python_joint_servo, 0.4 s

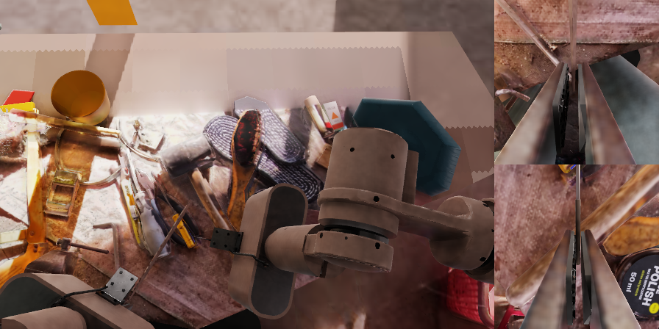R joints -35 74 9 -91 57 74 -2, 346 -122 66, 7 24 -97, 96 -27 0, 3. L joints -106 -110 164 -97 -14 120 -49, 264 48 102, -3 0 -100, -54 -84 1, 6. Camera 322 -100 651, 26 -8 -96, -6 -100 7
right.servo_j([-0.611, 1.289, 0.161, -1.589, 0.996, 1.298, -0.036])
right.gripper.move(0.003)
left.servo_j([-1.855, -1.926, 2.868, -1.687, -0.238, 2.100, -0.864])
left.gripper.move(0.006)

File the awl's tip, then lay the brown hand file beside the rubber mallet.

right.gripper.move(0.000)
left.servo_j([-1.874, -1.910, 2.866, -1.685, -0.236, 2.089, -0.674])
left.gripper.move(0.000)
